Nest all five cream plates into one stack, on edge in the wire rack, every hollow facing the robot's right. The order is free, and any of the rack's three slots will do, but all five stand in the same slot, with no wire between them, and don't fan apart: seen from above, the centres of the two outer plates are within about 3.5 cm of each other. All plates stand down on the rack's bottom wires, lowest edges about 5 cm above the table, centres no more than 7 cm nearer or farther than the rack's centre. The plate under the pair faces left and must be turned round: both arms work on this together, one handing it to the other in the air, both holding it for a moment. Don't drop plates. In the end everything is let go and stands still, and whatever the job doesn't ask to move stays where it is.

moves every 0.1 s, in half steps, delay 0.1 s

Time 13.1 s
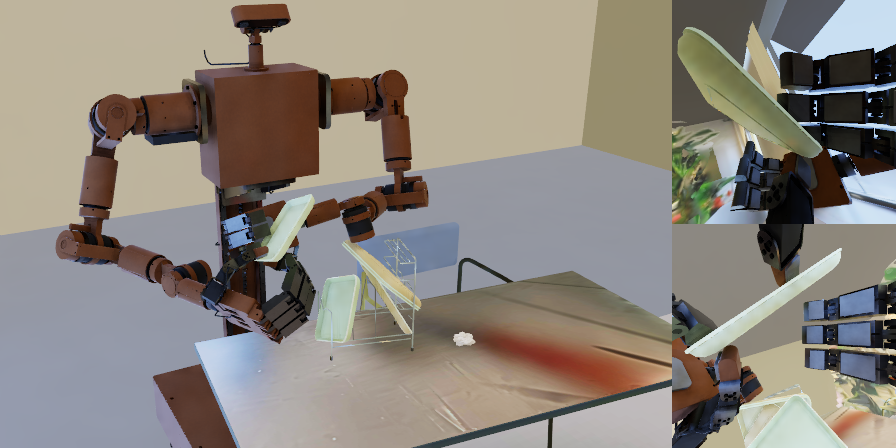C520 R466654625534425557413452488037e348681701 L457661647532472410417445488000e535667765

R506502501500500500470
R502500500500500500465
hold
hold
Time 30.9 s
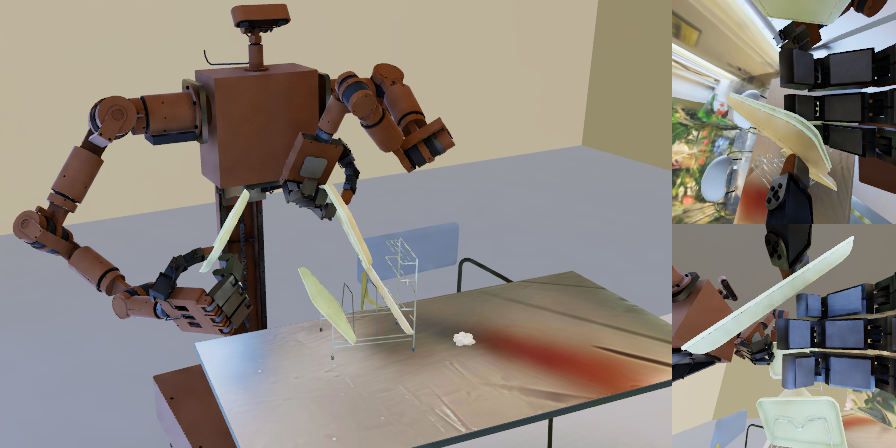C520 R435657638524441577410456495000e319671697 L498649696546532417415544470000e548629736

L397544469492502546500
L404540470491500544500
L419540475494498536500
L432542479495496529500
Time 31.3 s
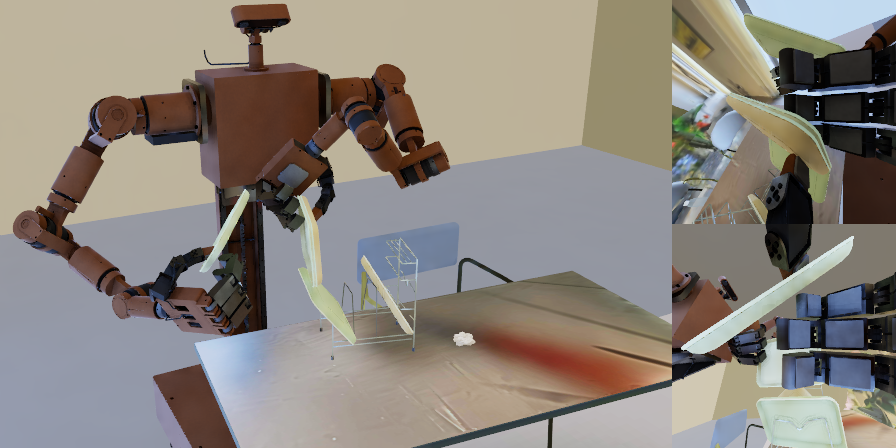C520 R435657638524441577410456495000e319671697 L478657690532539414405512470000e546642742

L453554484495496519500e504542534
L471566487498496511500e512536532
L510550498500496500500
L536530508501498494500
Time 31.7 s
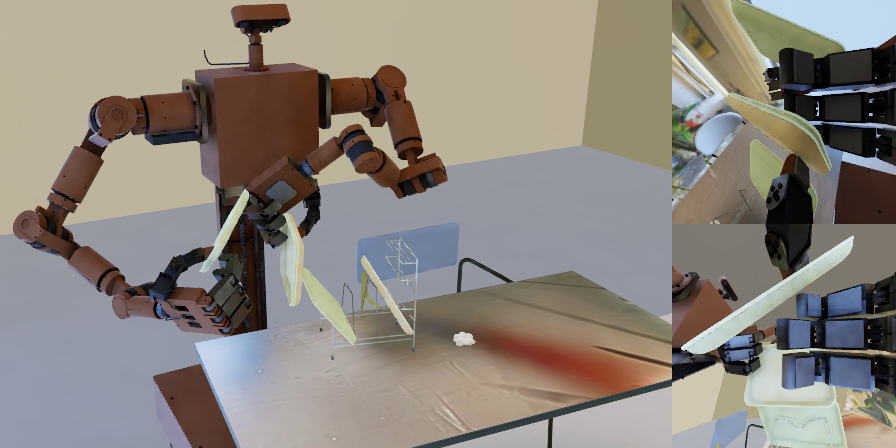C520 R435657638524441577410456495000e319671697 L470668687530540414406500467000e547650748

L551510512501500492500
L557498511502500489500
L559494510502500487500
L559492510502502487500
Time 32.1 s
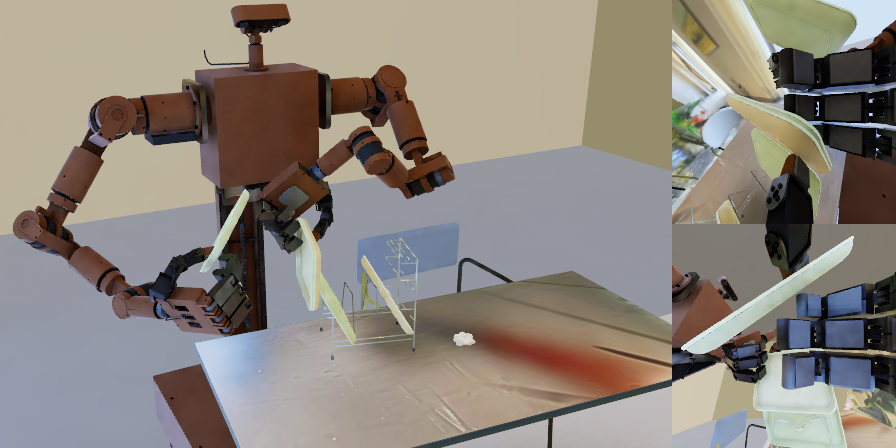C520 R435657638524441577410456495000e319671697 L480670689533540414406507466000e552651750

L557494513502500489500
L555494511502500489500
L540496507501500492500
L527496503501500494500
